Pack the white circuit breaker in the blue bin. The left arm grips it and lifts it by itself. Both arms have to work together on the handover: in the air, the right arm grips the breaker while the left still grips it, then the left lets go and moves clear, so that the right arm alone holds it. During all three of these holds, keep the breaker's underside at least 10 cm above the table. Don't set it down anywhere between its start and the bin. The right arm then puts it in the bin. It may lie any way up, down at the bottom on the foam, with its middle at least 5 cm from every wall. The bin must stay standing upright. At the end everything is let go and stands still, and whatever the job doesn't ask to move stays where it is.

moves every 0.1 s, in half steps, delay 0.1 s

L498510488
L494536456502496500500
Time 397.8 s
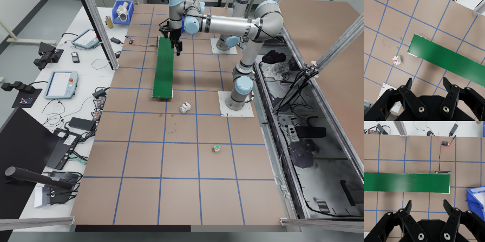C560 R484680589486599498496501600089 L498680488501600494457506590089

L490578410502492500500
L492622356504486500500
L506664306504482500500
L508638338504484500500
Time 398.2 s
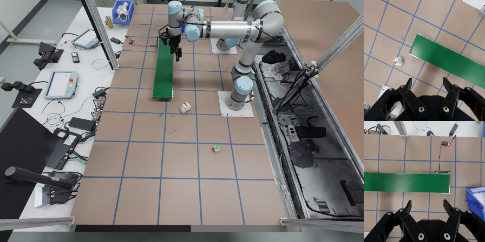C560 R484680589486599498496501600089 L497688479502600495455505589089

L532660316504482502500
L558674304506480502500
L554640344504484502500
L578654336504482502500
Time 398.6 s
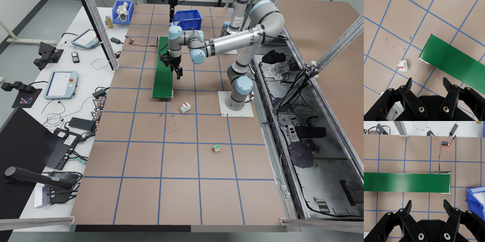C560 R484680589486599498496501600089 L500708456502600497448503585089

L598656344504482502500
L612658352504482504500
L614644374504482504500
L596612408502486504500
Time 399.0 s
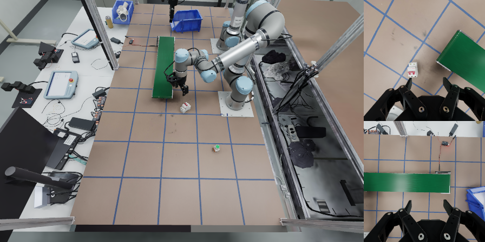C560 R484680589486599498496501600089 L510727437502600499442502581089

L566574442502490502500
L540542468
L520522482
L510510492
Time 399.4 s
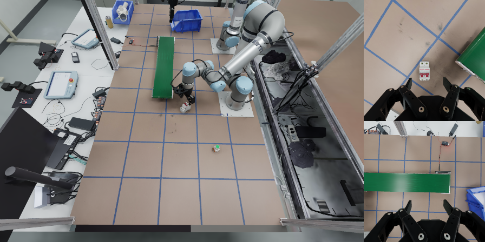C560 R484680589486599498496501600089 L520738429501600500438500579089

L504504494
hold
hold
hold
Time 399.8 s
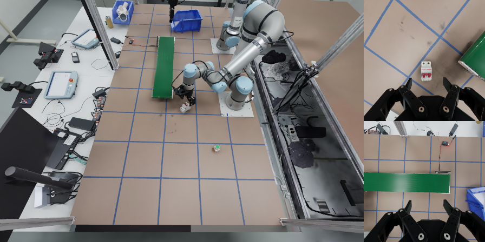C560 R484680589486599498496501600089 L521739428501600500438500578089

hold
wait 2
R500500500496510492500 L498506500500500500469
R502500500492520484500 L498514500500500500469
R500500500492520484500 L498514500500500500469
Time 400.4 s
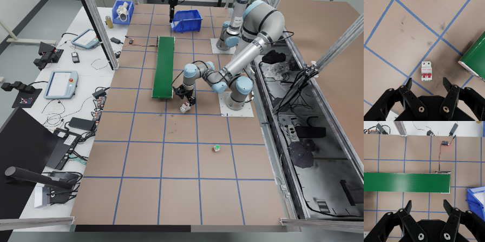C560 R484680589487599498497501600089 L520738428500600500438500578089

R500500500488526480500 L500522500
R500500500486530476500 L500524500500500500478
R500498500488528478500 L500522500500500500495
R502498498486532474500 L500524500
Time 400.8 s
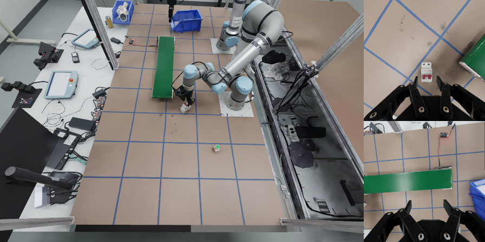C560 R484680589496600494509506599089 L520741427500600500438500578058

R502498498486534474500 L500524500
R502498498486532474500 L500522500
R500498498486534474500 L500520500
R500498500486534474500 L502520500
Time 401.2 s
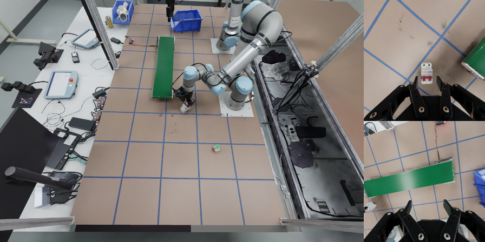C560 R485680589506599488524510597089 L520743427500600500438500578058

R500498500486532474500 L502518500
R500500500488526480500 L502514500
R500500500488526480500 L502514500
R500500498488526480500 L500514500
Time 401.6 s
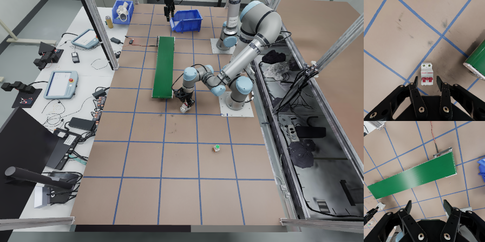C560 R485680588514597481537513592089 L520745427500600500438500578058

R500498498488526480500 L500514500
R500498498490524482500 L500512500
R500498500490524482500 L500512500
R500498500490524482500 L502510500
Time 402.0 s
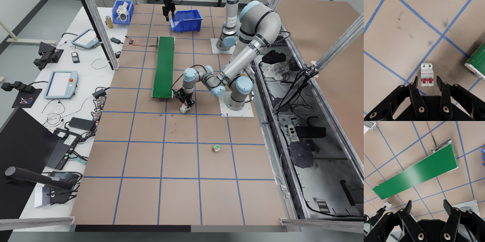C560 R485680588519595475547513587089 L520746427500600500438500578058

R500498500490524480500 L502510500
R500498500490524480500 L502510500
R500498498488526478500 L502510500
R500500498488530478500 L502512500
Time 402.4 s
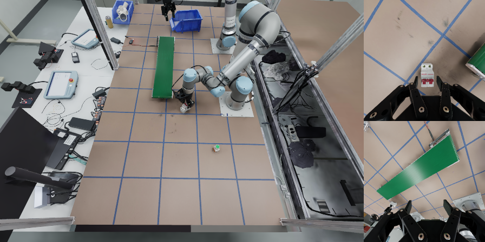C560 R485679588524592469556513582089 L520747427500600500438500578058

R498500498486532476500 L500512502
R498500500490524482500 L500510502
R498498500488528478500 L500508502
R500498500486534474500 L502508502
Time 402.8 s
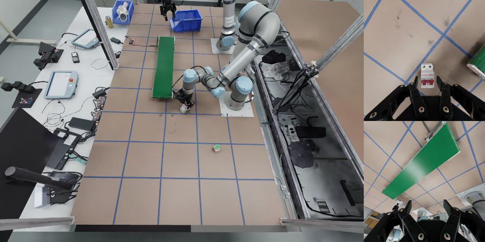C560 R485680588528588461567511574089 L520748427500600500438500578058

R500498498488530476500 L502508502
R500498498484534472500 L502508502
R498498498482538470500 L500506500
R498498498482540468500 L500504500500500500460
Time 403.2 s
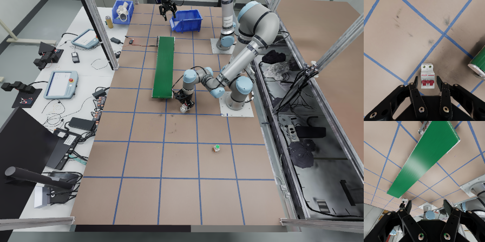C560 R486679588531583454576508565089 L520749427500600500438500578058

R498498498482542466500 L500504500500500500460
R498498500486532474500 L500502500500500500460
R498498500490522482500
R500500500494512490500 L500500500500500500460
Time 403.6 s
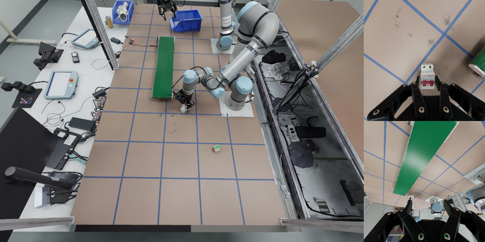C560 R485679587533575442586501550089 L520749427500600500438500578037

R500500500498506494500 L502494502500500500464
L502494502500500500463
L502494502500500500463
L502496502
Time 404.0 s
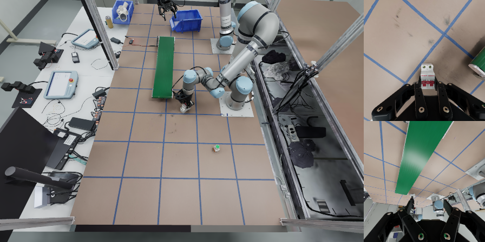C560 R485679587533573440588499548089 L520749427500600500438500578037

hold
hold
L500464500
L500430500
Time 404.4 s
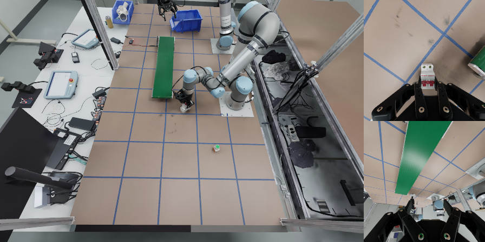C560 R485679587533573440588499548089 L520749427500600500438500578037

L498382498
L498346498
L500338498
L500340500
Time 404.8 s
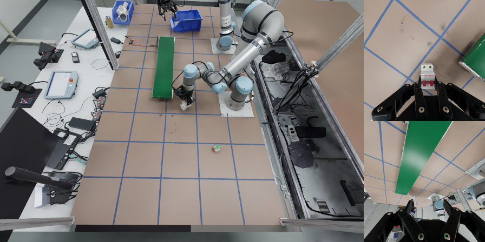C560 R485679587533573440588499548089 L520737427500600500438500578037

L502368500
L500396500
L500428500
L500450498
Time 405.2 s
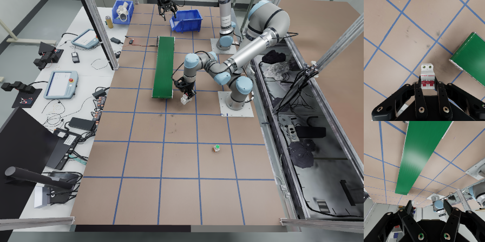C560 R485679588533573440588499548089 L520719427500600500438500578037

L498470498
L498482498
L498492498
L498496498
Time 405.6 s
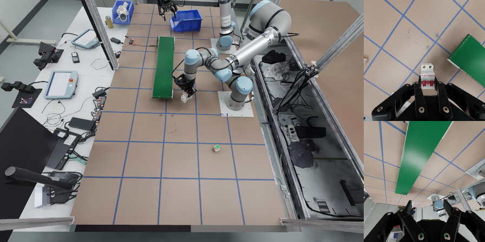C560 R485679588533573440588499548089 L521716427500600500438500578037

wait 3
L488498506500506502490
L458492530500518510490
L412484570500538520490
L360472626502562534490
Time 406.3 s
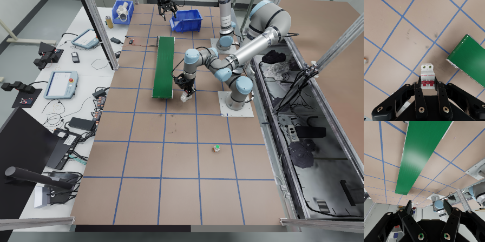C560 R485679587533573440588499548089 L518715429498600500441499581037

L316458694504588546490
L346464670504574538490
L335452732504590546490
L380464682504568534490
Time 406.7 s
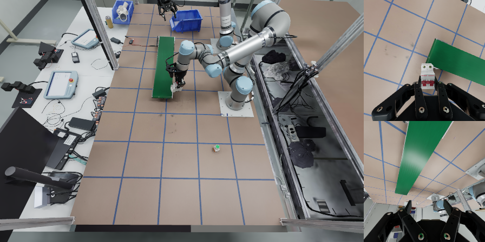C560 R485679587533573440588499548089 L498710449482598505470490595037

L373450752506588544490
L406462700506568534490
L405446782508588546490
L435458722506568536490
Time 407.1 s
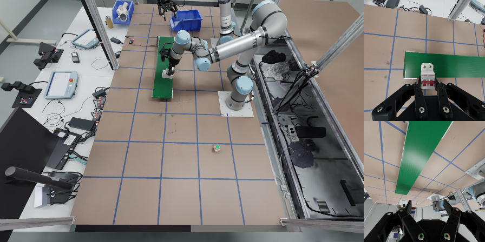C560 R485679587533573440588499548089 L484705475470594515504485599037

L445442804510590546490
L465454738508570536490
L487440810512588546490
L499454740510566534490
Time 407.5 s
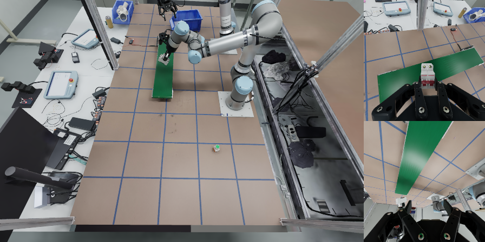C560 R485679587533573440588499548089 L477699507461587530538486591037

L525444798514582542490
L527458726510562532490
L555450768512572538490
L548462702510554530490
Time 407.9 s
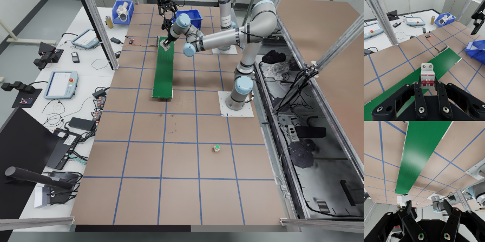C560 R485679587533573440588499548089 L479693539460579546566490575037

L571456724512560534490
L580458714512558532490
L574464684512550528490
L558474632508538520490
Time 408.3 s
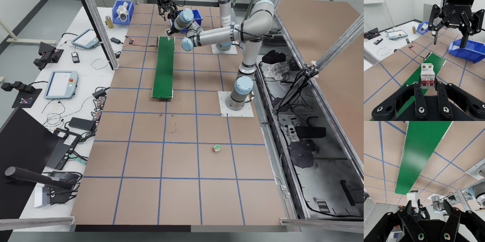C560 R485679587533573440588499548089 L486688562462572558581496559037

L538486582506524512490
L520492544504512506490
L510498522502506504490
L504500512
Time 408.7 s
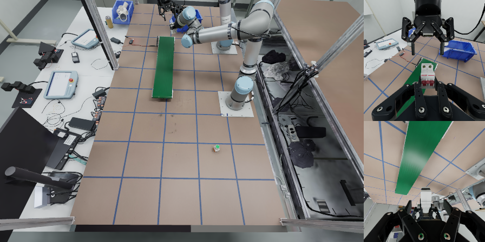C560 R485679587533573440588499548089 L492686574465568564588499548037

L502500506
hold
hold
hold
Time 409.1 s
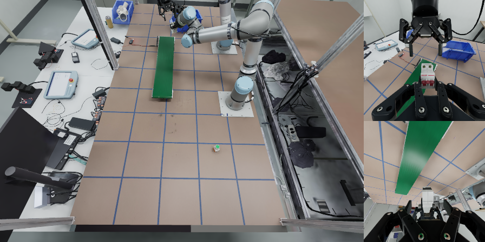C560 R485679587533573440588499548089 L492685575465568565588500547037

hold
hold
R502508498500502502469
R504514496500502502469
R506518496500502502469
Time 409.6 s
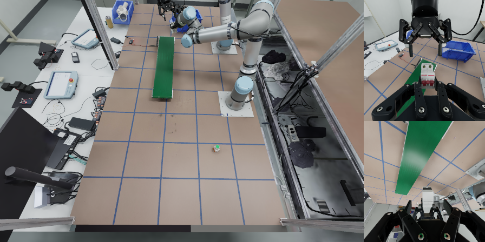C560 R485679587533573440588499548089 L492685575465568565588500547037

R506520494
R506520494500502500483
R506518492
R506516492
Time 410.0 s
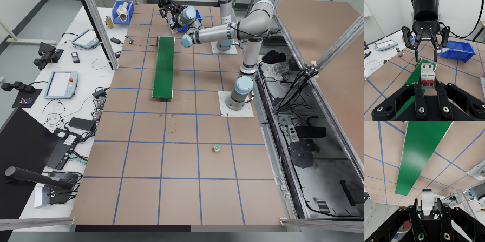C560 R486682587532573440588500547058 L492686575465568565588500547037

R506514492
R504512492
R504510492
R504510494
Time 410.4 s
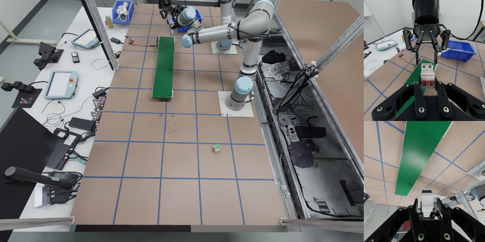C560 R487683586532573440588500547058 L492686575465568565588500547037

R504510494
R504508494
R504508494
R504508494
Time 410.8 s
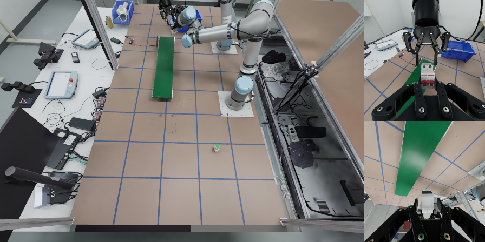C560 R487685585532573440588500547058 L492686575465568565588500547037

R504508494
R502506494
R502506494
R502506494
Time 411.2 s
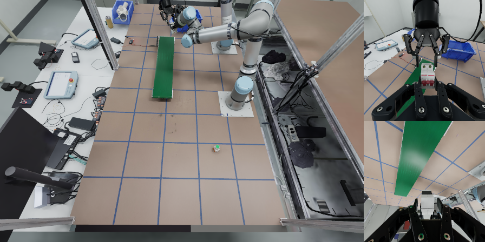C560 R488685585532573440588500547058 L492686575465568565588500547037

R502506494
R504506494
R504506494
R504506494
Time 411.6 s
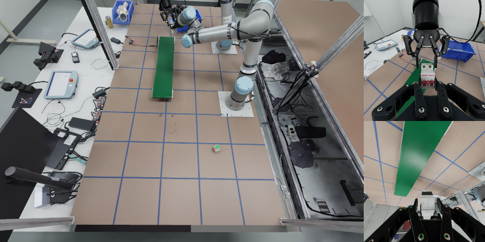C560 R488686584532573440588500547058 L492686575465568565588500547037

R502504496500500500460
R502504496500500500460
R500502498500500500460
hold
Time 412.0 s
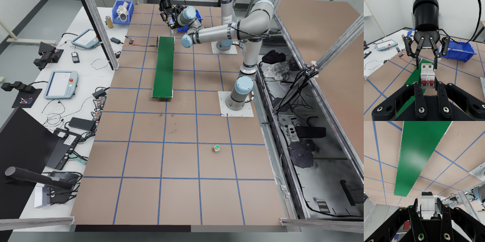C560 R488687584532573440588500547051 L492686575465568565588500547037

R500500500500500500460
R500500500498500500463
R500500500498500500463
R500500500498500500463
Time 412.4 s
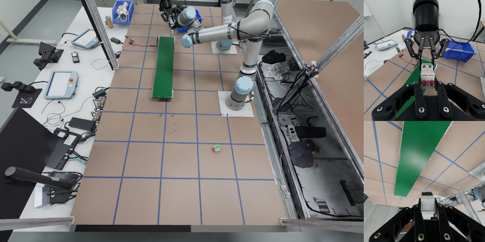C560 R488687584532573440588500547037 L492686575465568565588500548037

hold
hold
hold
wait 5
L500498500500500500540
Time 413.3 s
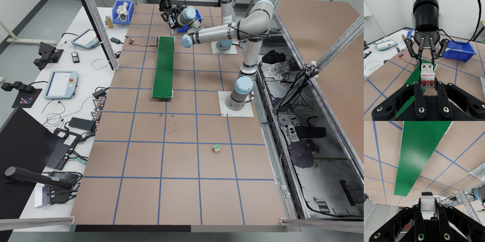C560 R488687584532573440588500547037 L492686575465568565588500548037

L500498500500500500540
L500496500500500500540
L500492498500500500540
L504462492500500500540
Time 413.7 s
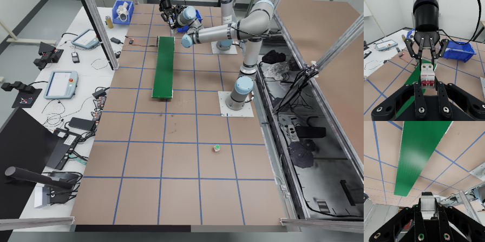C560 R488687584532573440588500547037 L492685575465568565588500547047

L508434486500500498533
L512394478500500498517
L514362472500500498512
L516356470498500500512
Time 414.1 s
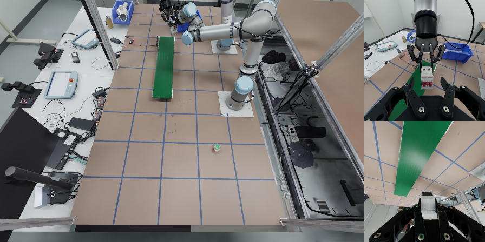C560 R488687583532573439588500547037 L493676574465568565588500547083

L516358470498500500506
L514384474
L512408478
L508436484
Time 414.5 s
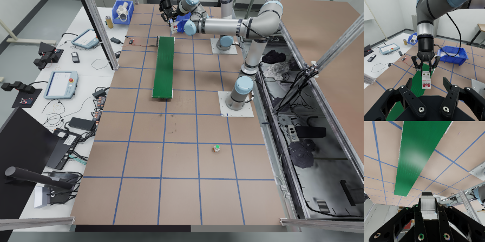C560 R488687584532573439588500547037 L495660570465568565588500547089

L506456488
L502474492
L502486496
L500494498
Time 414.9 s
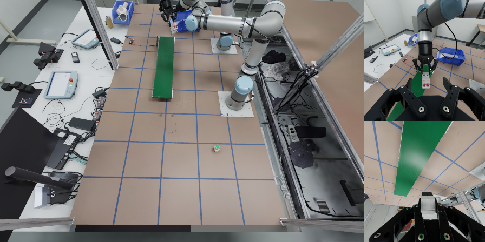C560 R488687584532573439588500547037 L495654569465568565588500547089

hold
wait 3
R496504520504502504490
R486518580508504512490
R476538668518510522490
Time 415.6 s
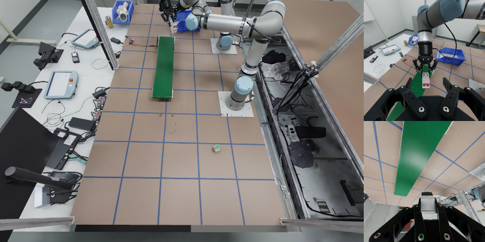C560 R488687584532573440588500547037 L496654569465568564588500547089

R477560772530514532490
R483552742528512528490
R499562814538516532490
R507546740530512522490
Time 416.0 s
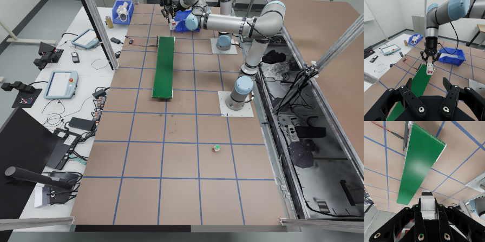C560 R484693613519583447590506542037 L495654569465568564588500547089

R535554814542518526490
R535540742534514518490
R571546816546518520490
R563534742536514514490
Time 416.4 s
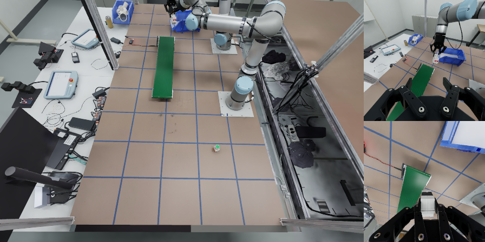C560 R487699647507591460592509538037 L495654569465568564588500547089

R605538802548520512490
R589526728536516508490
R629526768546520506490
R602518698534516502490
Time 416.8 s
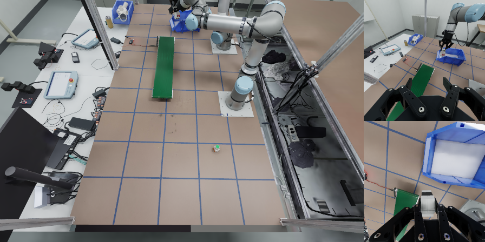C560 R496703676501597474594508533037 L495654569465568564588500547089

R633516718540518500490
R642512706538518496490
R632508676534516496490
R600506626524512496490
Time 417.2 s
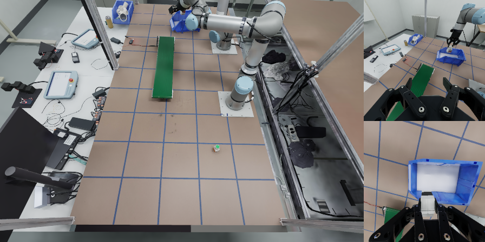C560 R511705702499599490596504527037 L495654569465568564588500547089

R564502576514508498490
R536502538508504498490
R518500518
R510500508
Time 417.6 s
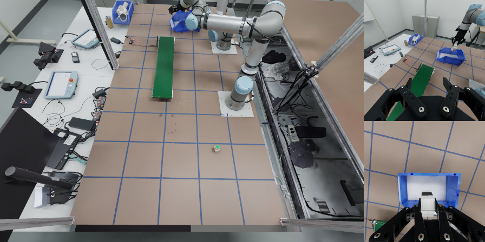C560 R520706714500600498597500523037 L495654569465568564588500547089

R504500502
hold
hold
hold
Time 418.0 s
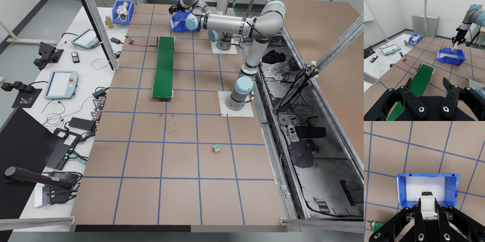C560 R521706715501600499597500523037 L495654569465568564588500547089

hold
R498520502
R494572506
R494638510502500502490
R498694506
R504714498
R508688492
